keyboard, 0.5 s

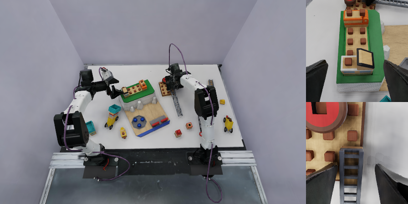R 158 912 665, -9 87 49, 98 -2 22, 56. L -194 750 558, 87 25 43, 44 2 -90, 88. Camera 950, 1 86 51, 100 -1 0

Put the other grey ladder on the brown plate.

R> d1 r24 s4 x1 L> x1
